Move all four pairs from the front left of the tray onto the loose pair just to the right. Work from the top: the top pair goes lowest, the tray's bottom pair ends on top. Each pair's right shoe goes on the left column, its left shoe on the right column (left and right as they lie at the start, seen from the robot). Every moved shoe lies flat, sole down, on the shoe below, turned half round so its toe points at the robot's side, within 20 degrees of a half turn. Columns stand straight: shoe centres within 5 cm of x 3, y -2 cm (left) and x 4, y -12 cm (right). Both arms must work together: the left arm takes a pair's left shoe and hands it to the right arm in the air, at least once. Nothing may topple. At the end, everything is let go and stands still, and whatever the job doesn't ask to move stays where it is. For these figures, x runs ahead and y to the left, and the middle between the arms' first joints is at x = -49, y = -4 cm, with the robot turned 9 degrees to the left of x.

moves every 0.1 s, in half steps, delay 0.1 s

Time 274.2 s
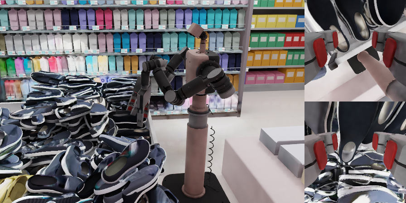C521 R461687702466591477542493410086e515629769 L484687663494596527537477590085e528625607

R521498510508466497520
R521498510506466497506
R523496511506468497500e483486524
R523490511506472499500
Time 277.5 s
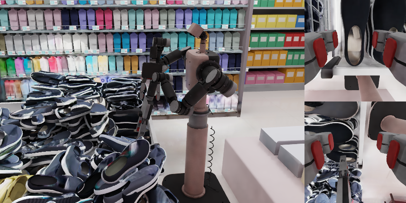C521 R494666714492598480599510508106e507607776 L478708652474597502489495599086e536642612

hold
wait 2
L498510500
L494520497
L494524497
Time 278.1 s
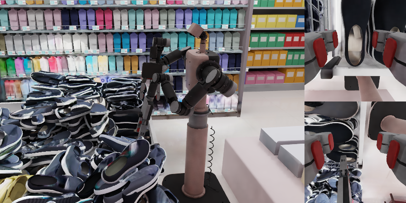C521 R494666714492598480599510508106e507607776 L477710652474597502488495599086e537644612

L496526500e515518508
L496526500e517520512
L496526502
L494524501
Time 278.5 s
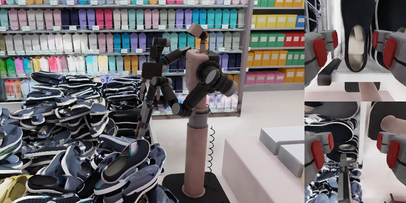C521 R494666714492598480599510508106e507607776 L476715651474596501488495599086e539646612

L494524499
L496514498500500500460
L498502498500500500460e509508511
L498498498500500500460e509508513
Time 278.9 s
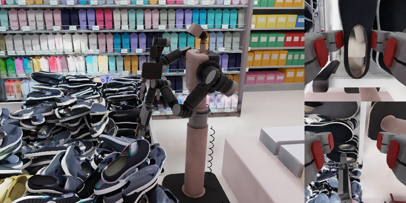C521 R494666714492598480599510508106e507607776 L475718652473596502488495599038e540647612

L500498500502500500460
L498498498500500500475
L498500498500500500480
L498500498500500500480
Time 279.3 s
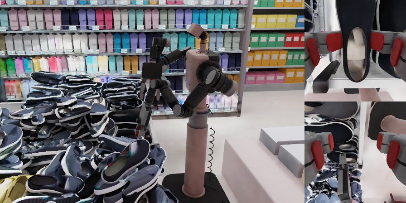C521 R494666714492598480599510508106e507607776 L475719651474596502488495599024e541648613

L500500500500500500481
L492478497513500495490
L485458494525500491490
L504438496520506498490
